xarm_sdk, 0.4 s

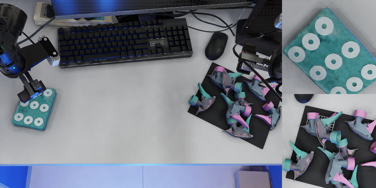R 328 -341 312, 53 -13 -84, -27 -96 -2, 88. L 380 218 155, 13 -6 -99, -83 -55 -8, 88. Camera -8 -12 870, 43 -8 -90, -3 -100 7
right.set_servo_cartesian([327.7, -341.1, 311.8, -178.4, -33.2, -16.8])
right.set_gripper_position(850)
left.set_servo_cartesian([379.7, 218.2, 154.8, -175.4, -7.1, -57.0])
left.set_gripper_position(850)

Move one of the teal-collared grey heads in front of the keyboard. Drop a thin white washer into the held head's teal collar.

right.set_servo_cartesian([324.7, -346.1, 316.2, -179.9, -31.0, -17.0])
left.set_servo_cartesian([386.1, 224.3, 159.1, -180.9, 1.4, -65.4])
left.set_gripper_position(324)
